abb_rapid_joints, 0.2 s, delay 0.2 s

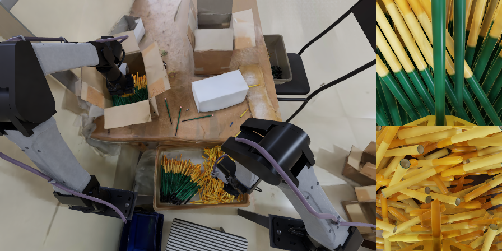R joints 53 145 35 23 -3 -14, 129 -123 -119, 0 9 -100, 92 -40 -4, 4. L joints 4 120 82 -44 -2 -16, 414 349 109, 14 5 -99, 36 -93 1, 4. Camera 54 -3 653, 40 13 -91, 15 -99 -8
T_ROB_R: MoveAbsJ [52.5,144.9,35.3,23.4,-2.5,-13.8], vmax, fine, tool0;
T_ROB_R: g_MoveTo 4.0;
T_ROB_L: MoveAbsJ [4.2,119.6,81.6,-43.8,-1.6,-16.5], vmax, fine, tool0;
T_ROB_L: g_MoveTo 3.7;

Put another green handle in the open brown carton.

T_ROB_R: MoveAbsJ [53.0,144.9,36.2,23.2,-1.1,-13.9], vmax, fine, tool0;
T_ROB_R: g_MoveTo 0.0;
T_ROB_L: MoveAbsJ [5.0,119.2,81.5,-43.6,-2.3,-17.4], vmax, fine, tool0;
T_ROB_L: g_MoveTo 0.2;
